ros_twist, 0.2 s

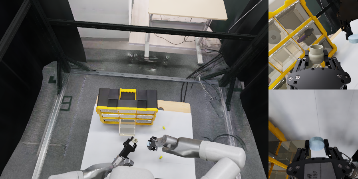R 327 -92 117, 10 34 -93, -99 11 -7, 33. L 331 19 146, 84 -52 17, -34 -74 -59, 33. Camera 56 15 1346, 48 3 -87, 10 -99 2

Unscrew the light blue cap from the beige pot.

right_twist: {linear: {x: 0.009, y: -0.106, z: -0.097}, angular: {x: -0.43, y: 0.16, z: 0.00}}
right_gripper: {position: 0.000}
left_twist: {linear: {x: 0.000, y: 0.000, z: 0.000}, angular: {x: 0.00, y: 0.00, z: 0.00}}
left_gripper: {position: 0.000}
